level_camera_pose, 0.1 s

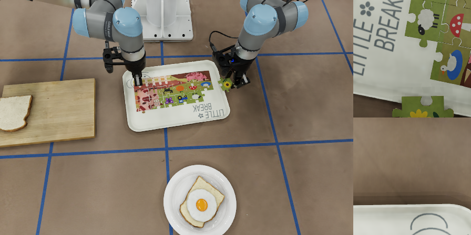R -105 811 513, -1 100 0, -18 0 98, 0. L 247 778 507, -1 100 0, -38 0 92, 45. Camera 828, 5 91 41, 100 -5 0
R474703378499600500482500598000 L562694377499600500462500592045

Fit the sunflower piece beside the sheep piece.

L554695370500600501481499598033
